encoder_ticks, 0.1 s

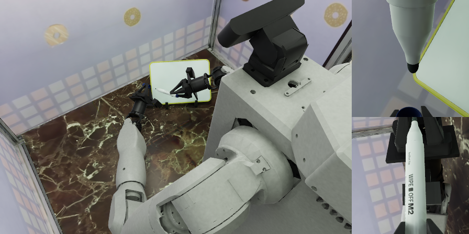R joints 4 -28 13 115 -130 -33 -42, 502 -75 203, 46 79 -40, -27 -30 -91, 15. L joints 18 21 -41 -73 -41 -33 -18, 644 -32 149, 58 -77 27, -21 -46 -87, 15. Camera -86 367 1030, 47 -37 -80, -59 -81 2
2094,1730,2195,3362,564,1677,1574,15,2258,2285,1581,1217,1585,1670,1843,15

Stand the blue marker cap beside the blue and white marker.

2088,1725,2202,3373,587,1678,1565,0,2243,2290,1589,1200,1619,1681,1860,0
